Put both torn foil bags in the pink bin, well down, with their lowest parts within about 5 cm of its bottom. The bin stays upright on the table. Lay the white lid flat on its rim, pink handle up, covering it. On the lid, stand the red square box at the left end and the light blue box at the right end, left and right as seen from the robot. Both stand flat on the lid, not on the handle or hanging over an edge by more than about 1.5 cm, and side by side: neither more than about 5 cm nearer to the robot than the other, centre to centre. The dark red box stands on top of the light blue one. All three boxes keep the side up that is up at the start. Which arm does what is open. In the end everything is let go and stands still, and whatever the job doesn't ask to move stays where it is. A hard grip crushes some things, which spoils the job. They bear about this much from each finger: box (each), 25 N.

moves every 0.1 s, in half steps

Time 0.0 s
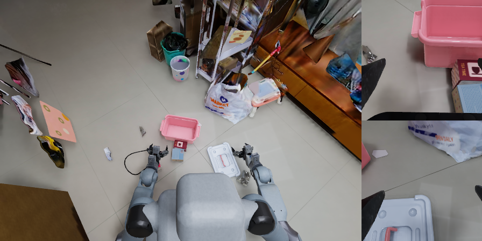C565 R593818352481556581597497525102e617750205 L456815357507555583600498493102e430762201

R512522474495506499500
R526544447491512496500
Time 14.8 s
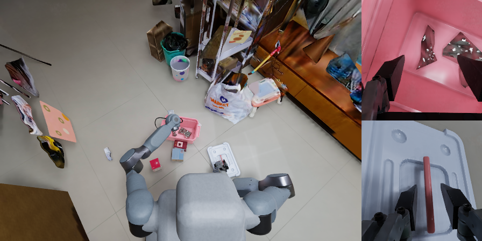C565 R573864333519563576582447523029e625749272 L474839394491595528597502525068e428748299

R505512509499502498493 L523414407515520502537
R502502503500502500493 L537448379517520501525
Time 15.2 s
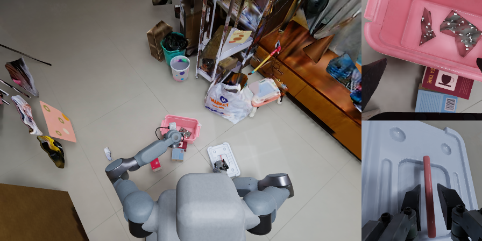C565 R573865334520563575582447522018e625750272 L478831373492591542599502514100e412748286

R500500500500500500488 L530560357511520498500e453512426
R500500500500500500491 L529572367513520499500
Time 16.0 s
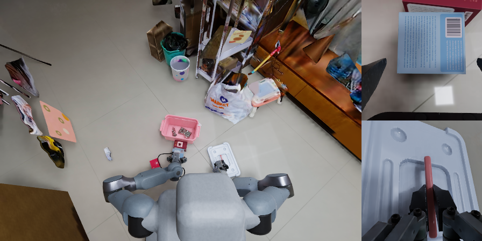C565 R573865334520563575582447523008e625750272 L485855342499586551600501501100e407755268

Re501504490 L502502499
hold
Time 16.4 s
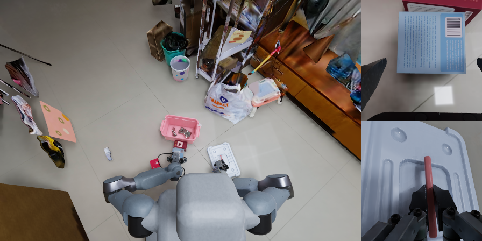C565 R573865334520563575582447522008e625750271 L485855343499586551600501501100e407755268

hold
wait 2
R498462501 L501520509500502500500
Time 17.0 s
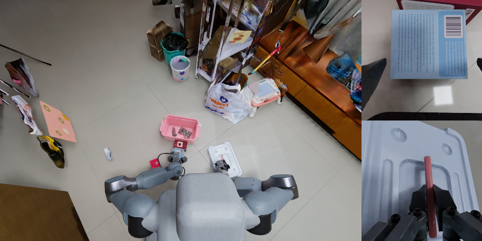C565 R574856333520563575581446524008e630745271 L486860345500586551600500500100e410756269

R474362518502490503493 L496558533
R456358531502478503493e554434481 L493544527
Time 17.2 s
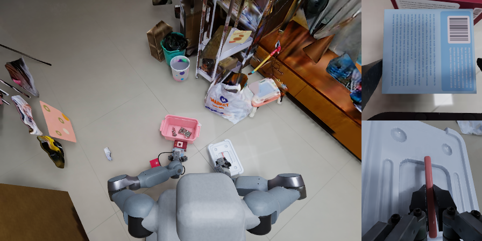C565 R571842335516563576579446528008e635738270 L486866348500586551600500500100e412758270

R443364537502468503493e549434480 L493528519
R427378549502464503493 L496512509501500502493
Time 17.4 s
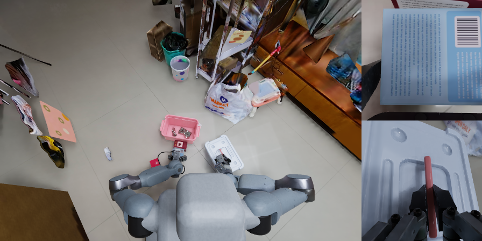C565 R566830338506564577575446538008e640731269 L486868349499586551600501500099e414759270

R410392560502458503493 L499504505502502499493
R396412575505454504493 L499500503502502499486
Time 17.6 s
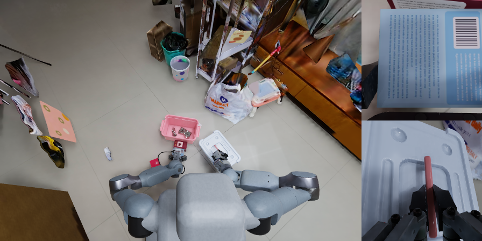C565 R556821343493564577568447550008e642726271 L486868349501586551600500499093e414759270

R394430581504454502493 L494500501501500502486
R389452584503456501493 L496500500501498502486
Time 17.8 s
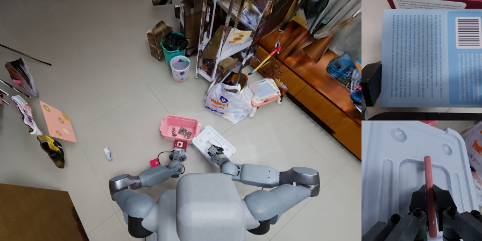C565 R544815350479564574559448562008e641724276 L486868349500586551600500499087e414759270

R387462587504456500493 L496500500500500500486
R387478587504456500493 L497502499498500501486
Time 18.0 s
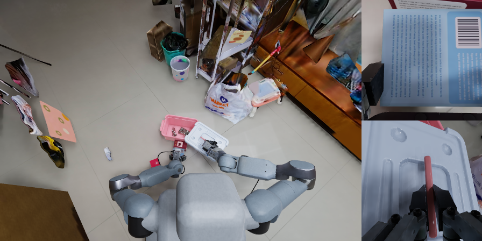C565 R532813357467564570548448570008e637723284 L486868350500586551600500499085e414758271

R389486591503456501493 L497502499498500501486
R389496591503458501493 L497502499500500500493
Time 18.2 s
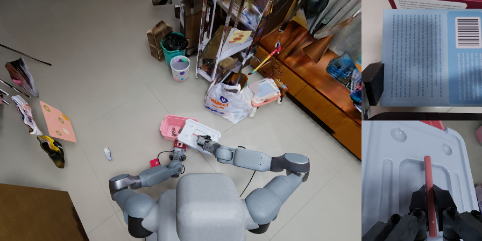C565 R520812365455563563536448578008e632723292 L486868350500586551600500499085e414758271

R393498593504460500493 L497502499500500500493
R391508590503466498493 L497500499500500500493
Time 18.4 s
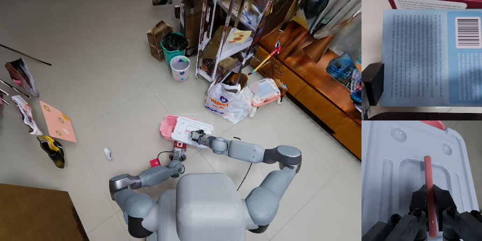C565 R508813372446563556524448582008e624723301 L486868350500586551600500499085e414758271

R395512592503476498493
R401524584502486499493
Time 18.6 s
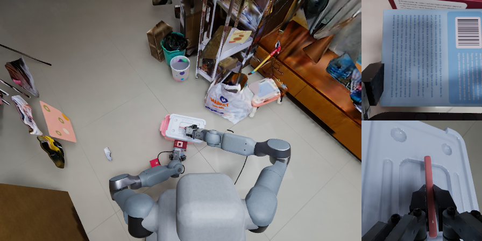C565 R499814378443563552519448583008e617723308 L486868350500586551600500499085e414758271

R410532576502494499493
R449540547e434540519
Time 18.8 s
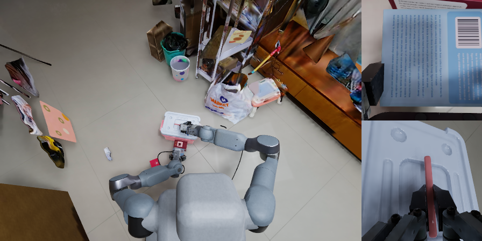C565 R489818387441563551516447583008e606727314 L486868350500586551600500499085e413758271

R485544521e467540496
R503540505
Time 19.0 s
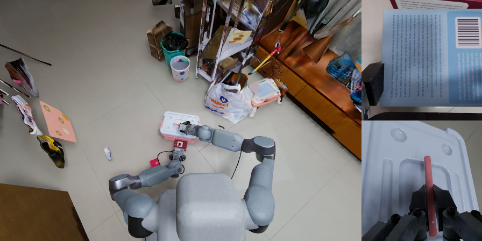C565 R489823388442563551516447583008e603730313 L486868350500586551600500499085e413758271

R496520500
R492502502501500502517
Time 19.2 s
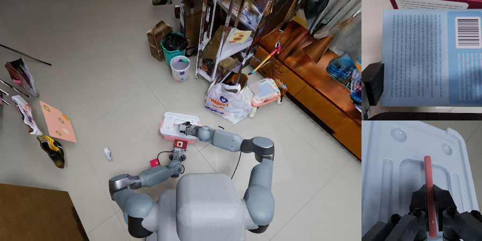C565 R488824388442563551516447583009e602731313 L486868350500586551600500499085e413758271

R496498500501500502517
R496498500501500502514
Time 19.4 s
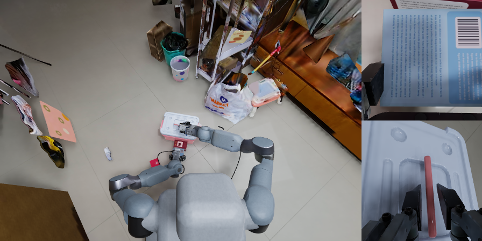C565 R488824388442563551516447583021e602732313 L486868350500586551600500499085e413758271

R496498500501500502505
R497498499
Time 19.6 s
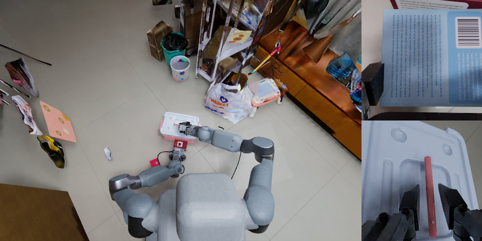C565 R488824388442563551516447583024e602732313 L486868350500586551600500499085e413758271

R496498500
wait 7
R520478483 L500500500500500500504
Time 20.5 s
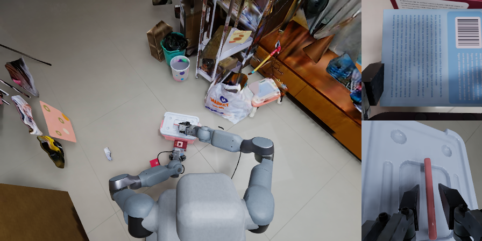C565 R488824387441563551517447583024e603731313 L486868350500586551600500499085e413758271

R539458467
R571452452493500500523 L499468494
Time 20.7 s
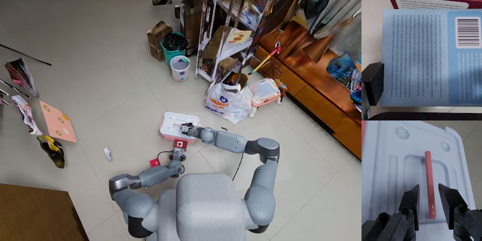C565 R494820383442563551517448584027e610728310 L485867349500586551600501500085e413758270

R588454437488498503523 L497436488
R606478431477498505540 L512396488
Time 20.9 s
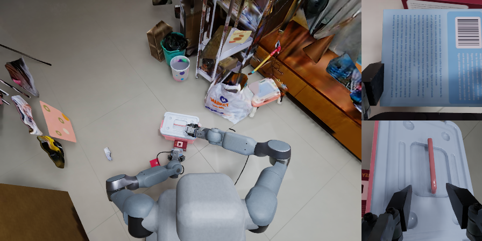C565 R504816377441566547517454587047e620724305 L484861347498586550600502500085e409756270

R604502425468498505533 L521372485
R599530428466500506529e562486441 L538360493502506496500
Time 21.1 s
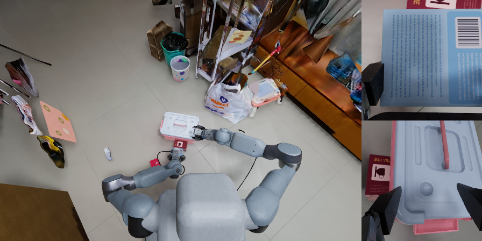C565 R514817369439569538517465592071e627721300 L485848344498587550600502500085e406753269

R596550430466500506515e547500443 L549362500502508496500e495496499
R583578433464500506507 L561368524504508495500e517510513
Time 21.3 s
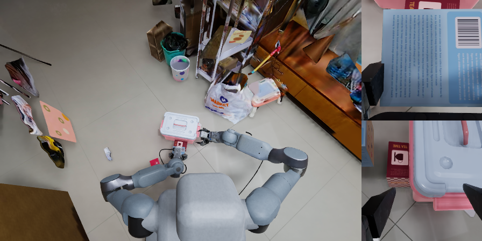C565 R523822362436572529517477596080e631721295 L489835345500587550600502497085e406753270

R576594440465502505500 L570378535504508495500
R556608450472502503500 L576392564504508495500
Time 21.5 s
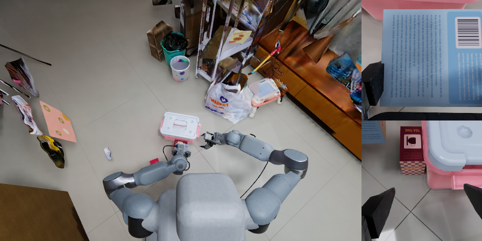C565 R529831356435573521518488598081e631723293 L496825348502587550600501494085e410754274

R540618454477500500500 L575406585502508496500
R515594470487500498500 L564428609504506500500
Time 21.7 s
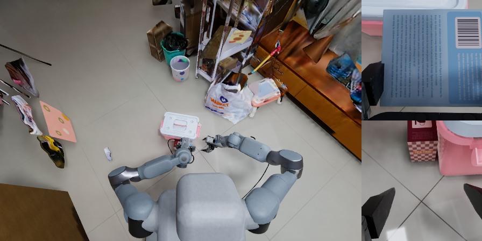C565 R532842352434574516518495598081e629727294 L504817356504587549600500490085e416754282

R502570485e476544496 L558446622504504500500e552462604
R496534493e487528494 L546472629503504501500e546448603
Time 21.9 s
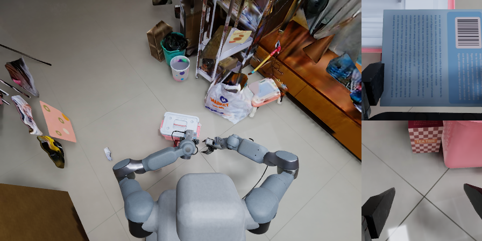C565 R531848351435574515518496598081e627731294 L510813368506587550599500488085e422751292

R498510497 L537482639505506501500
L525514623
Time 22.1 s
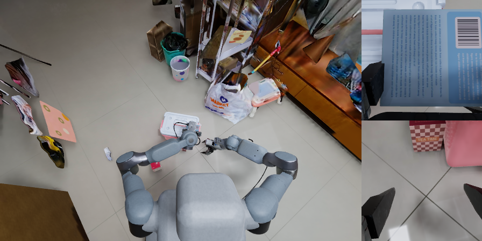C565 R531849351435574515518496598081e626732293 L514812381507586551599500486085e427747299

L519534612
L507548569e527464544
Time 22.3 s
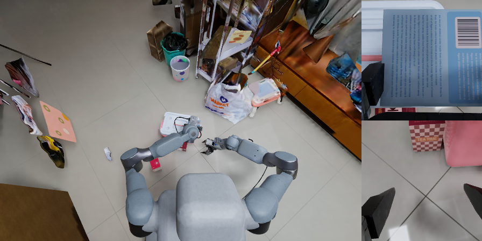C565 R531849351435574515518496598081e626732293 L516816390508586551599499486085e431745303

L499548533e508466533
L494530513
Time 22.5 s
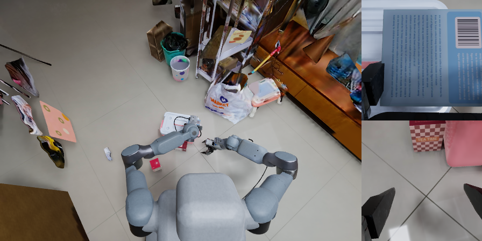C565 R531849351435574515518496598081e626732293 L516821392507586551599500487085e432742306

L497516507
L508502505500502500517e500484512
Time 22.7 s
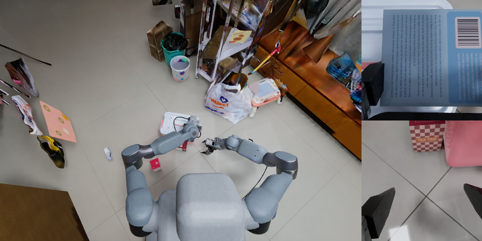C565 R531848351435574515518496598081e626732293 L515822393506586551599501487087e432742306

L504500502500502500517e498484513
L502496503502502499512
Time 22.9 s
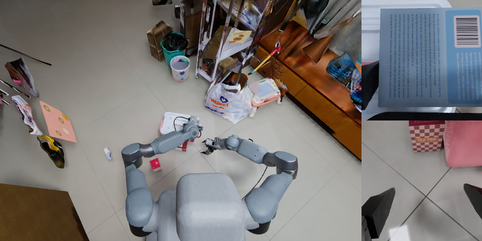C565 R531848351435574515518496598081e626732293 L516822392507586550599501486099e432741307

L502496503
L502496503
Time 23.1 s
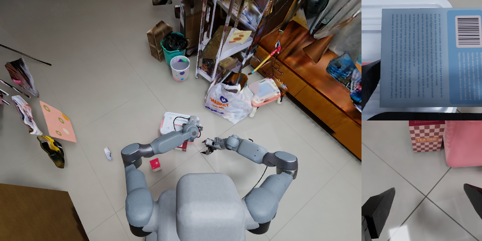C565 R531848351435574515518496598081e626732293 L516822393507586551599500486100e431740307

L504496502
L504496502
L503498501
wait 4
L499464491
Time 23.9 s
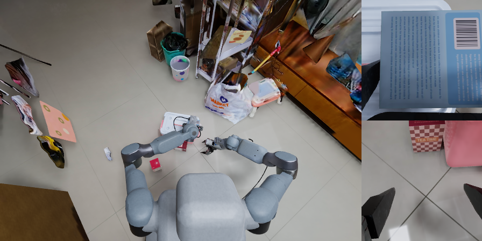C565 R531848351435574515518496598081e626732293 L516821392507586551599500486100e431740308

L496428482
L468428470503508501494
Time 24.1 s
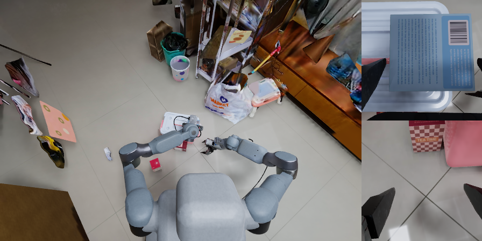C565 R531848351435574515518496598081e626732293 L514814390507586551599501485100e427738307

L438452456504516502494e411448484
L413490445505536509487e384430470
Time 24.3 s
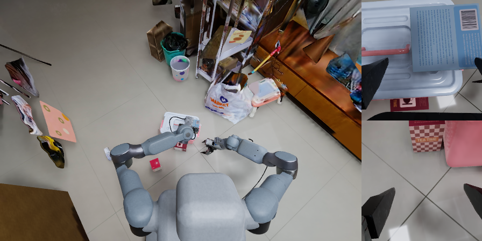C565 R531848351435574515518496598081e626732293 L507810386510585551597502477095e417733305

L409506447508554514487
L409524447509558515487
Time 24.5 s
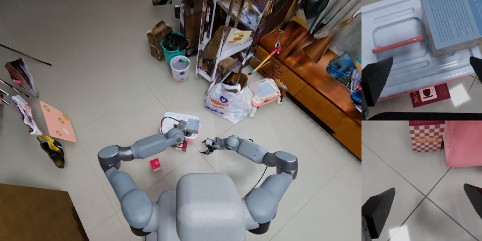C565 R531848351435574515518496598081e626732293 L499811381517584552590508457085e405725299

L421528454513558513487
L423534458512558512487e427418458
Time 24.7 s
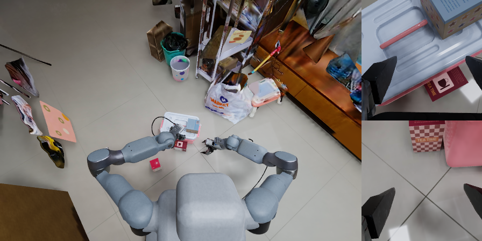C565 R531848351435574515518496598081e626732293 L494814377526581552578515439077e397719294

L422538461511556510487e440418464
L416538469513556511487
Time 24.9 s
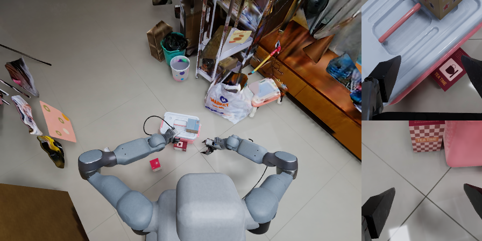C565 R531848351435574515518496598081e626732293 L488816373535579550561520424068e391711290

L414544470514556508487
L414550475515554505487
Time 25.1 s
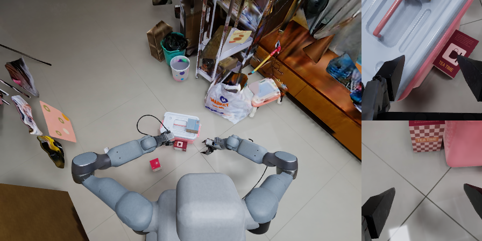C565 R531848351435574515518496598081e626732293 L483820370545577546543526413059e387707286

L414554478515554505487
L416560481515554502487
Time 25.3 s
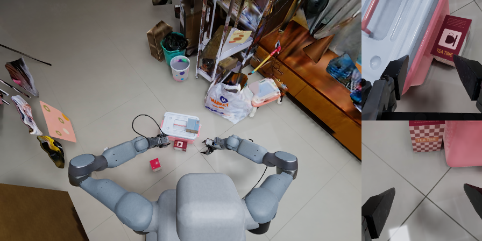C565 R531848351435574515518496598081e626732293 L477824366554574539523532408051e386706284

L415562486517554501490
L414586489514548501494e516544511
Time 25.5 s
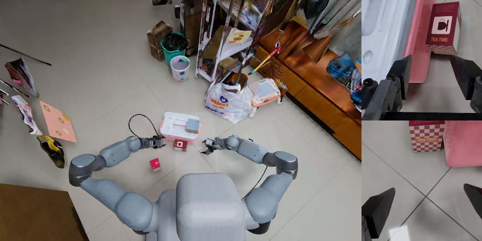C565 R531848351435574515518496598081e626732293 L471830363562571532503539408044e387708284

L420606492512542500500e534568526
L453592503505522501500
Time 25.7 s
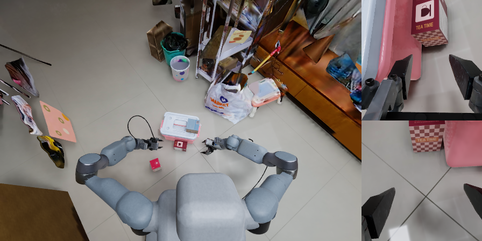C565 R531848351435574515518496598081e626732293 L465840361567570525491542410043e390714287

L482568513
L505530511
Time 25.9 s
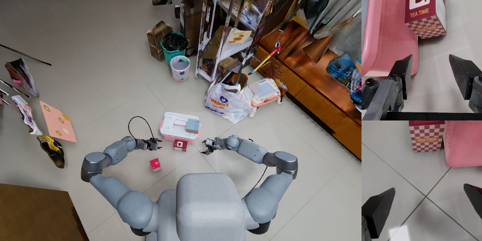C565 R531848351435574515518496598081e626732293 L465845362567570525490542410043e393718289

L499512503
L495502503
